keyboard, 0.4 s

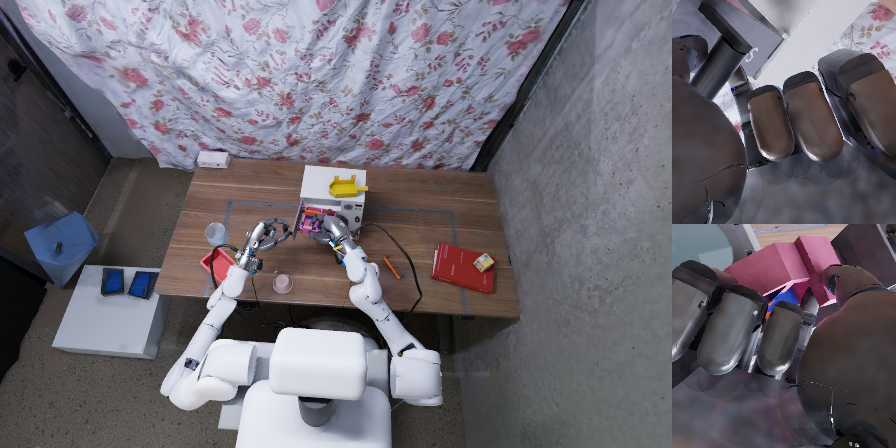R -73 1106 642, -70 69 19, -26 0 -97, 8, tips -56 -153 228, -58 -171 226, -25 -141 141, -5 -144 132, 11 -151 128. L -150 1119 649, 96 18 23, -24 0 97, 13, tips -66 153 213, -68 177 217, -35 149 125, -21 153 116, -2 162 108. Camera 1383, 2 86 52, 100 -2 0

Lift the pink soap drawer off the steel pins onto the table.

R> r11 x8 L> x1
